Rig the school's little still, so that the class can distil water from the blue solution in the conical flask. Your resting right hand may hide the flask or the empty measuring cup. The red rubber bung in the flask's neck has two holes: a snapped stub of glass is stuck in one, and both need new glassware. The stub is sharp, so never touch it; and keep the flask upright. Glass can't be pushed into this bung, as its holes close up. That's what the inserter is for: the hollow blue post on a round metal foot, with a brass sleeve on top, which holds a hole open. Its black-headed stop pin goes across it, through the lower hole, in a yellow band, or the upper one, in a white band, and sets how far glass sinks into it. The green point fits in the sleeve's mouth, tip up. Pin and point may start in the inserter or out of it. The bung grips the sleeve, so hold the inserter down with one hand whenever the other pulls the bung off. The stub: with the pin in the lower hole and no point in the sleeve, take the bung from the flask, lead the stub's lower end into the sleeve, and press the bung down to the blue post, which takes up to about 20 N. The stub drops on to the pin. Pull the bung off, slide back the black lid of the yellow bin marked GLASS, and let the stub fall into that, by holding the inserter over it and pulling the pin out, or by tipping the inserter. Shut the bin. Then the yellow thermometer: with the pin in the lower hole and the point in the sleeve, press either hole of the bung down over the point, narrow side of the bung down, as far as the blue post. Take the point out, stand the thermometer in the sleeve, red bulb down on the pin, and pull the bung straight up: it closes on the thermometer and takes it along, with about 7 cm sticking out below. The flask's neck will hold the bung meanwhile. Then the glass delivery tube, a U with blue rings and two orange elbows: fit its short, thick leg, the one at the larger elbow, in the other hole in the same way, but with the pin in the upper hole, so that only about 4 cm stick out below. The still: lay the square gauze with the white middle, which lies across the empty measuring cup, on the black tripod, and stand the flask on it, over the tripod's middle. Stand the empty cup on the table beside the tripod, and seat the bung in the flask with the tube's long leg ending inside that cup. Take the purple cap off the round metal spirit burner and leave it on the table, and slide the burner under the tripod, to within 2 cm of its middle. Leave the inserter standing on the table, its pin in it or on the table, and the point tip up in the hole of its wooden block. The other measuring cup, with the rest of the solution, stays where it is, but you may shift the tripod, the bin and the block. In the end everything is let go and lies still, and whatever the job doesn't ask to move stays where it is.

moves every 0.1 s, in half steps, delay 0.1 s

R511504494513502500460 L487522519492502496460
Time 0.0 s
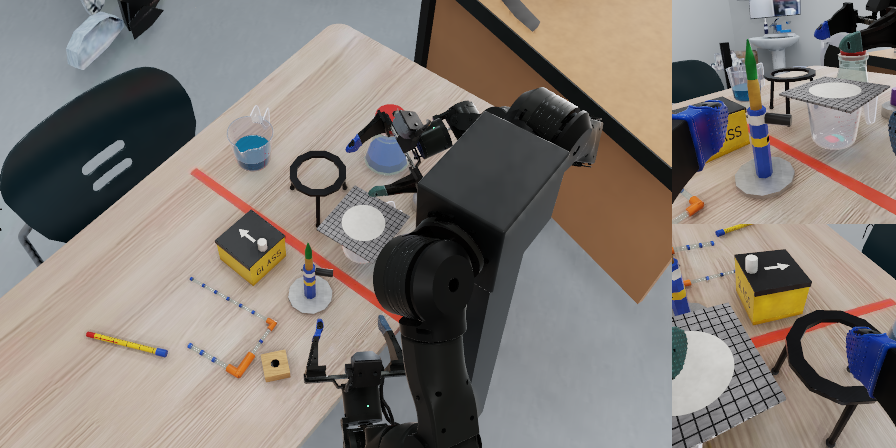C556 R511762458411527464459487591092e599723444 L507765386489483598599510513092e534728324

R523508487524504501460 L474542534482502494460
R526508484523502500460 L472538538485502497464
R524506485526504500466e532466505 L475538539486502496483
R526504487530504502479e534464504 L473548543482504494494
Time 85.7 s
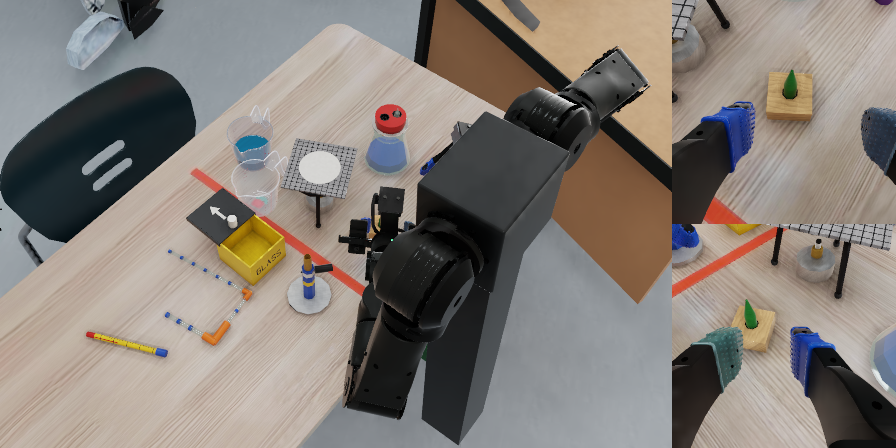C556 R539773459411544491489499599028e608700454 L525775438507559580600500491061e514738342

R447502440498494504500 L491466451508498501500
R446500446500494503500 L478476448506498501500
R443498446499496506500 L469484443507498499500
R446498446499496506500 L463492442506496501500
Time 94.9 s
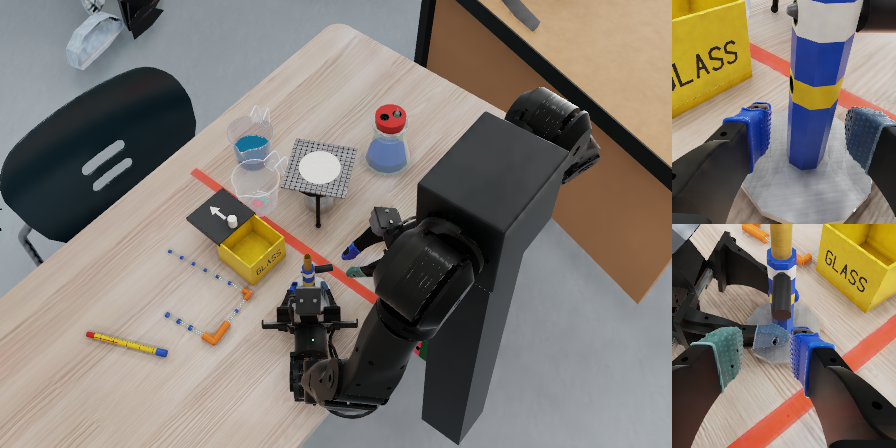C556 R505778418412543479477501597028e596726443 L489794419498520598600501502028e509739349

R494496505 L505500503500500500472
R494496505 L506502501499502498479
R497496505 L506502501500502497479
R497496505 L506502501500500497479
R495496507 L507508497496500498490
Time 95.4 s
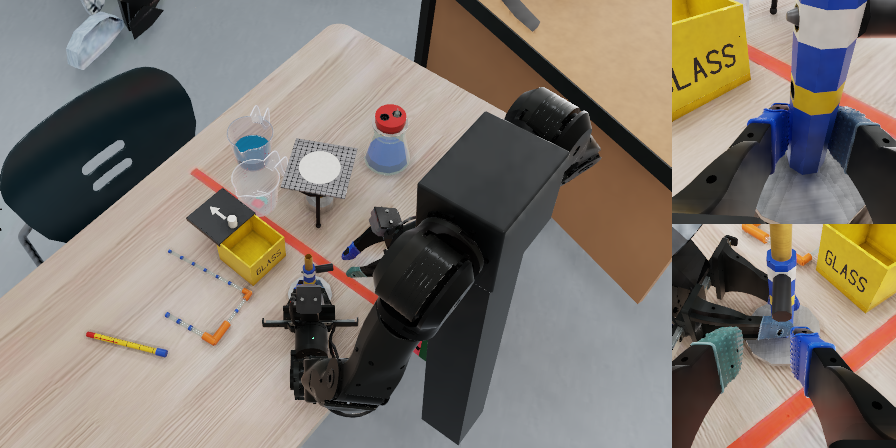C556 R505778418412543479477501597028e596726443 L489794419498520598600500502022e509739349

R494496505 L509512495
R495496504 L511516494493502498490
R497496505 L510520490490502498490
R497496505 L514524489489502499490
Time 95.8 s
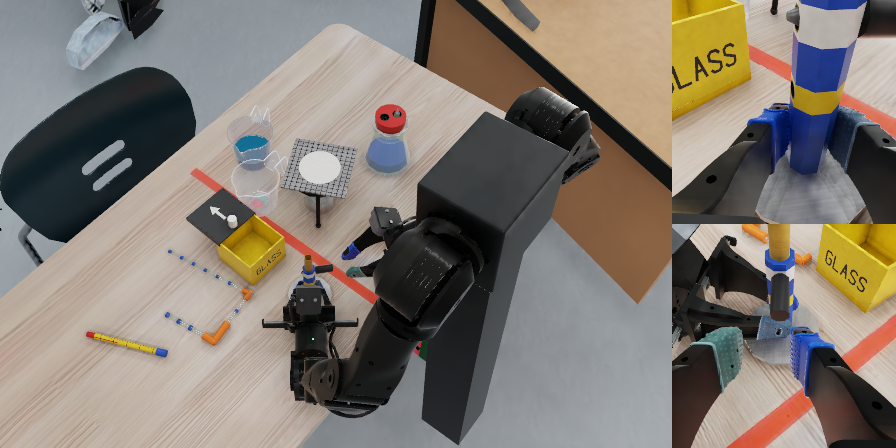C556 R505778418412543479477501597028e596726443 L489794419498520598600500502022e509739349

R495496507 L514524489489502499490
R494496505 L514524489490502498490
R495496504 L515524490490504498490
R497496505 L514524489489504499490
R497496505 L512524490487502497490
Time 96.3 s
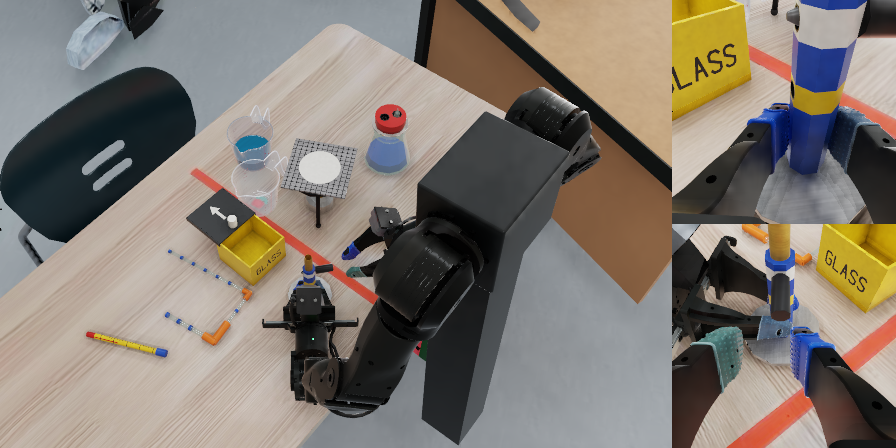C556 R505778418412543479477501597028e596726443 L489794419498520598600500502022e509739349

R494496505 L512524490487502497490
R494496505 L514522489490502498490
R497496505 L514522489490504498490
R497496505 L514524489490504498490
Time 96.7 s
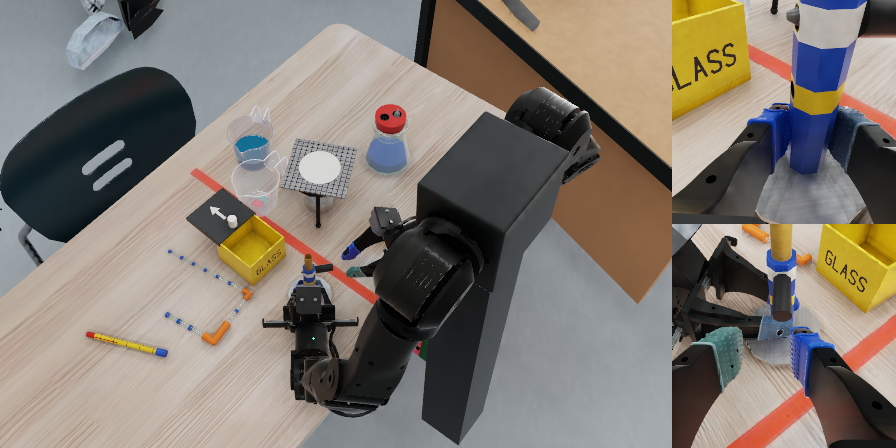C556 R505778418412543479477501597028e596726443 L489794420498520598600500502022e509739349

R495496507 L512524490489502499490
R495496507 L512524490489502499490
R495496504 L514524489489502499490
R495496504 L514522489490502498490
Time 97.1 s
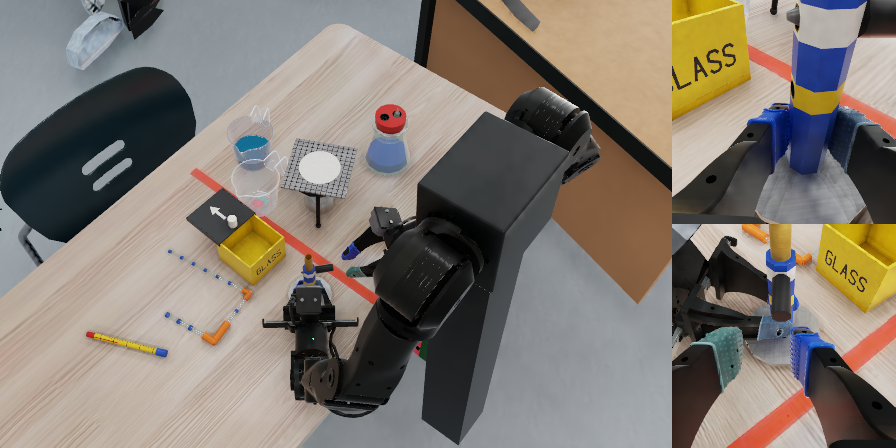C556 R505778418412543479477501597028e596726443 L489794420498520598600500502022e509739349

R495496507 L514524489490502498490
R495496507 L512524490489502499490
R497496505 L512524490489502499490
R495496504 L514524489489504499490
R494496505 L512524490489502499490
R497496505 L512522490489502499490
R497496505 L514524489489504499490
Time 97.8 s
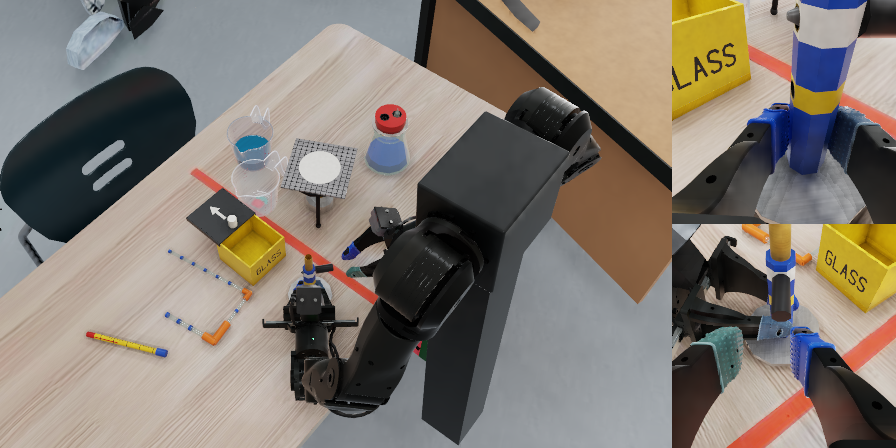C556 R505778418412543479477501597028e596726443 L489794420497520598600500503022e509739349

R494496505 L514524489490504498490
R494496505 L514524489490502498490
R497496505 L512524490489502499490
R497496505 L512524490487502497490
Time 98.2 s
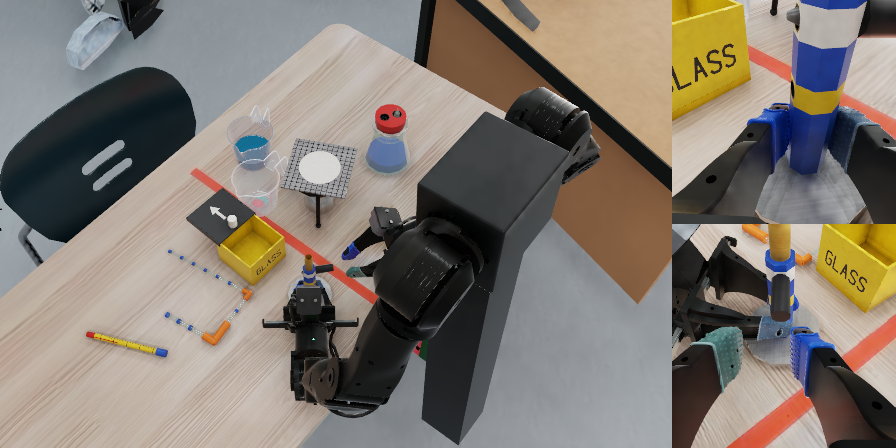C556 R505778418412543479477501597028e596726443 L489794419498519598600500502022e509739349

R497496505 L512524490487502497490
R494496505 L514524489489502499490
R494496505 L514522489489504499490
R497496505 L514522489490504498490
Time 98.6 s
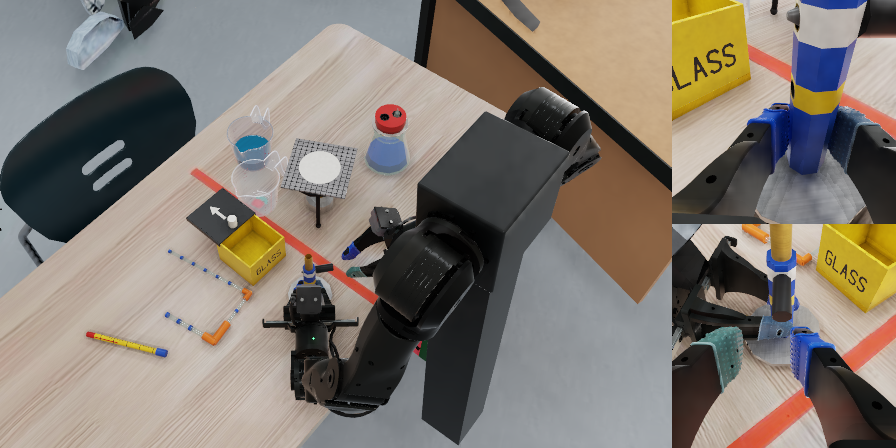C556 R505778418412543479477501597028e595727443 L489794420498520598600500502022e509739349

R481500508 L514524489490502498490
R468502508 L512524490489502499490
R461500509503502503500 L512524490489504499490
R466500509 L512524490489504499490
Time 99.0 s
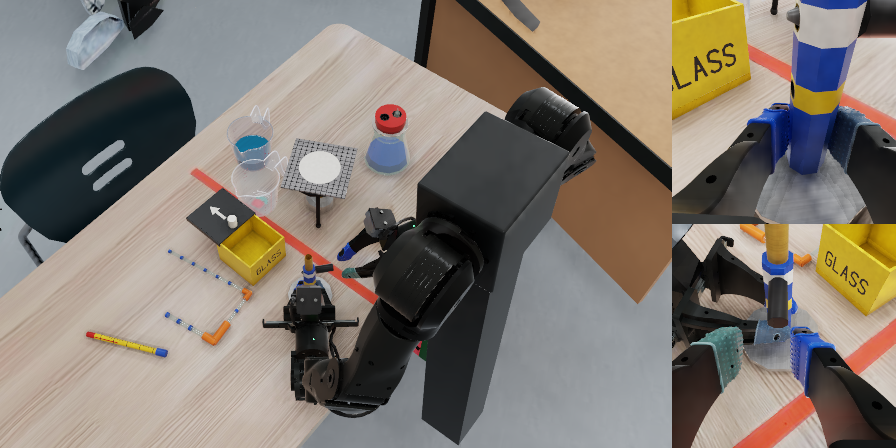C556 R502779418412543479477500597028e593728443 L489794420497520598600500503022e509739349

R478498508 L512522490489502499490
R482498507 L512522490489502499490
R481500505 L512524490490502498490
R478500505 L512524490490504498490
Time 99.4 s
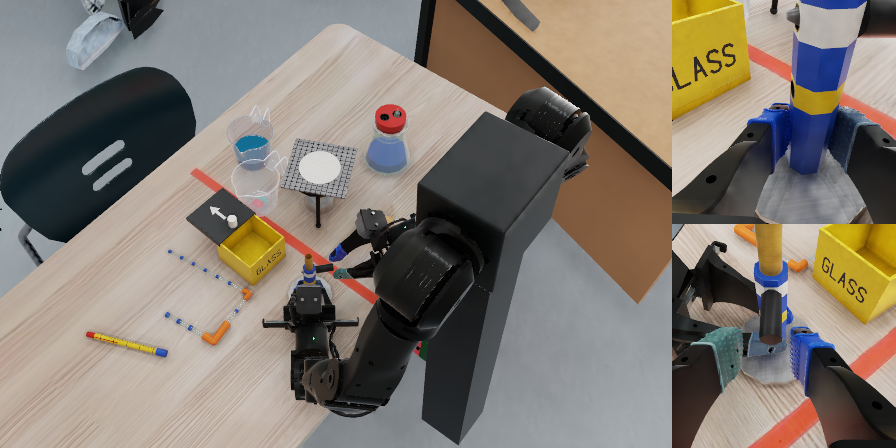C556 R499780418412543480477500597028e591730442 L489794420497520598600500503022e509739349

R478500505 L512524490489504499490
R478500502 L512524490489502499490
R484500503 L512524490489502499490
R490498503 L512522490489502499490
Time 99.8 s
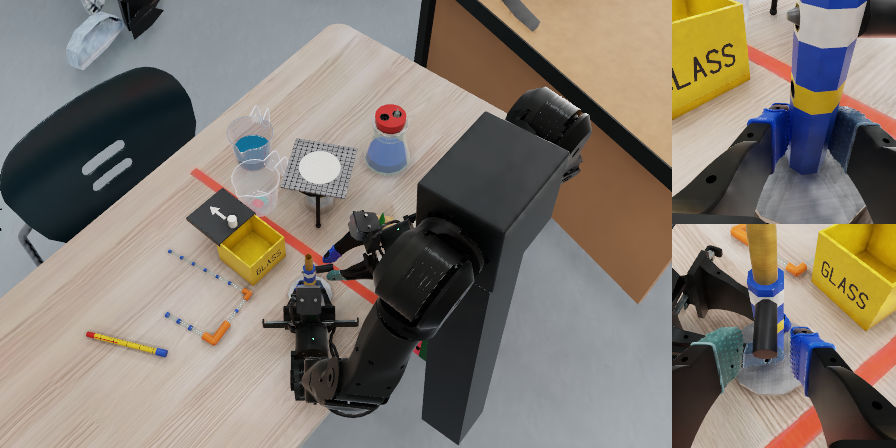C556 R496781418412543480478500598028e589731441 L489794420498519598600500502022e509739349

R491496505 L512522490489502499490
R491494505 L512522490489502499490
R493494503 L512524490489502499490
R493494503 L512524490490502498490
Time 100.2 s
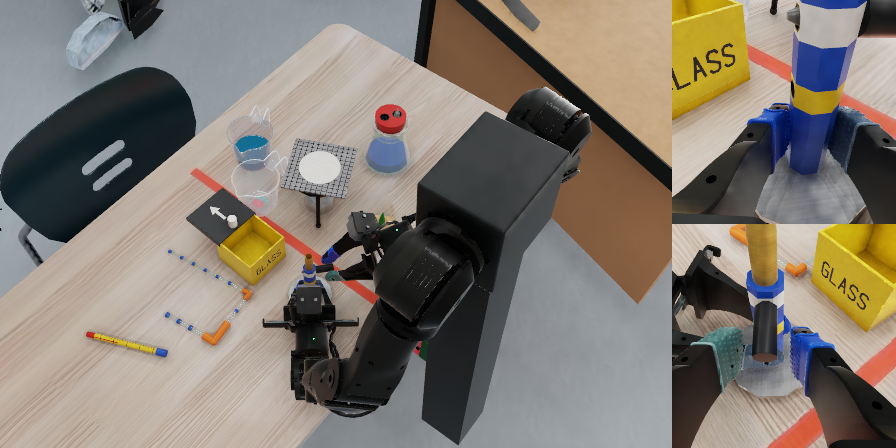C556 R496781418412543480478500598028e588731441 L489794420498520598600500502022e509739349

R493494503 L512524490490502498490
R493494503 L511524488489504499490
R493494503 L511524488489504499490
R493494503 L512524490489504499490
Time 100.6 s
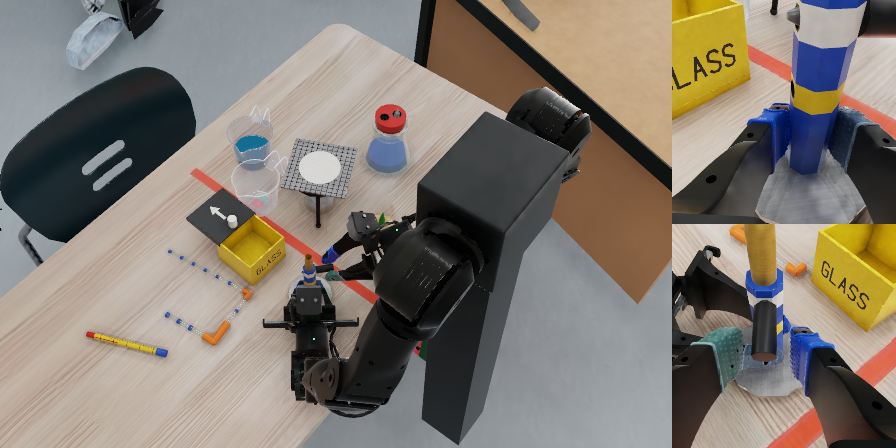C556 R496781418412543480478500598028e588731441 L489794420498519598600500502022e509739349

R495496504 L512524490489502499490
R497496503 L512524490489502499490
L512522490489502499490
L512524490489502499490
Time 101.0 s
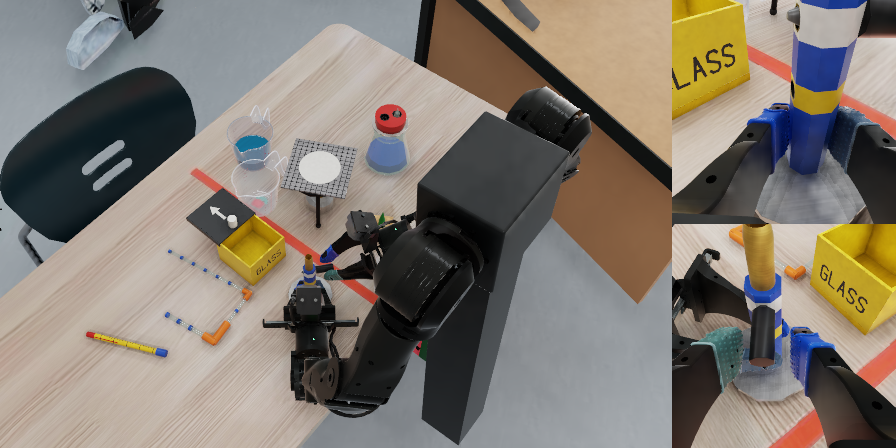C556 R495781418412543480478500597028e588731441 L489794420498520598600500502022e509739349

L512524490489502499490
L512524490489502499490
L511524488489502499490
L512524490489502499490
L512524490489502499490
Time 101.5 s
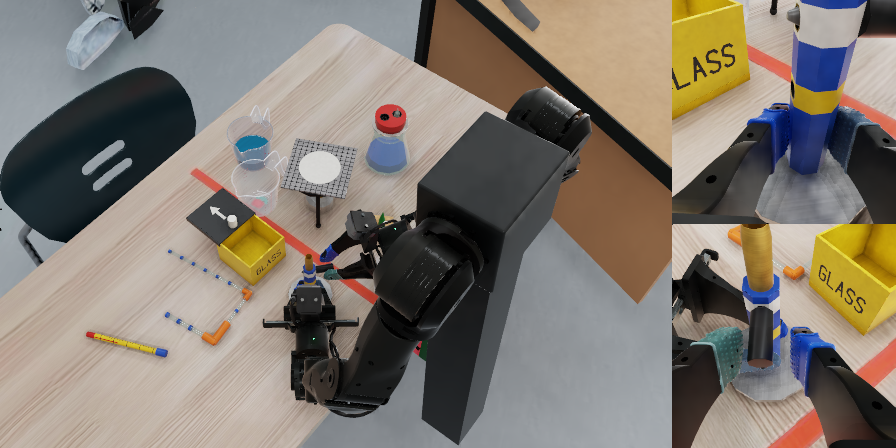C556 R495781418412543480478500598028e588731441 L489794420498520598600500502022e509739349

L512524490489502499490
R500500500500502500495 L512524490489502499490
R500500500500500500495 L512522490489502499490
R502500499500500500493 L512524490489502499490
R502500499500500500493 L514524489490504498490
R500500500498500501493 L511524488490502498490
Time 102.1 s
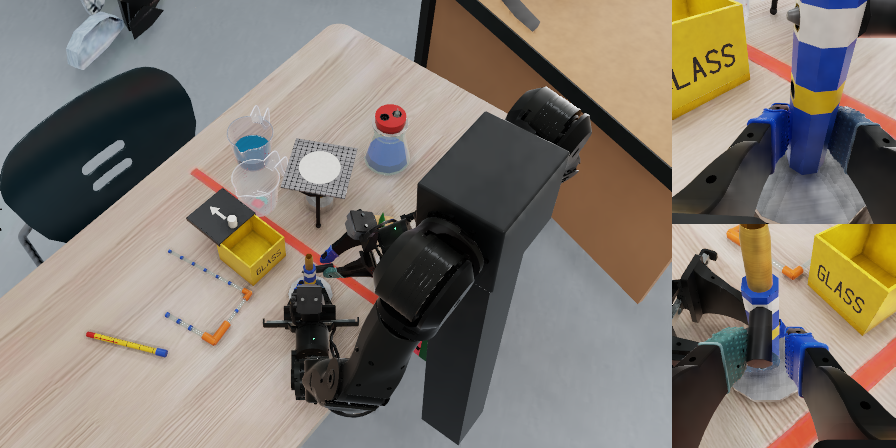C556 R495781418412543480478500598019e588731441 L489794420497520598600500503022e509739349

R502500499498500501493 L512524490489504499490
R500500500500502500493 L512522490489502499490
R501502502500502500494 L512524490489502499490
R501502502500502500495 L511522488489502499490
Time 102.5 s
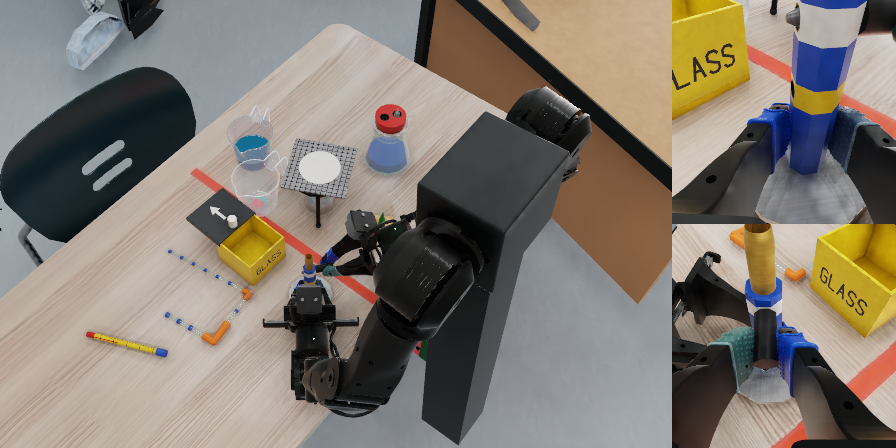C556 R495780418412542480478500597013e588731441 L489794420498520598600500502022e509739349

R501502502500502500495 L513524487489504499490
R501502502500502500495 L511524488489502499490
R501500502500502500506 L513524487489502499490
L513524487489502499490
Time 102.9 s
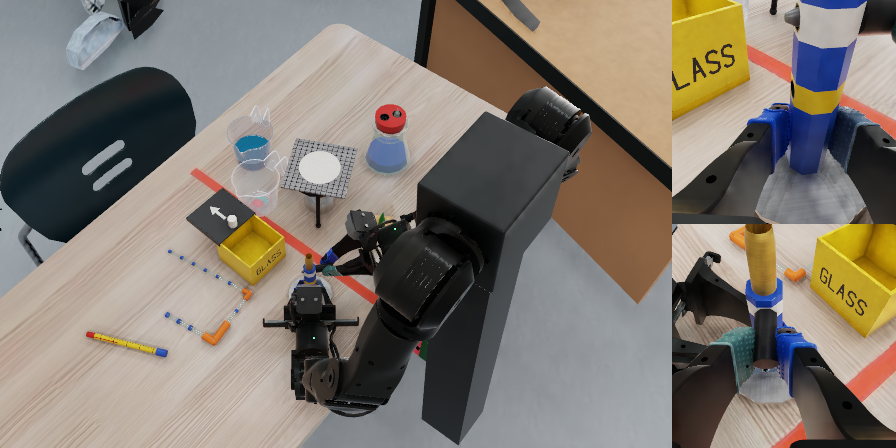C556 R495780418412542480478500597012e588731441 L489794420498520598600500502022e509739349

R512502506 L513524487489502499490
R525502508 L511524488490502498490
R532502510 L513524487489504499490
R533502512 L511524488489504499490
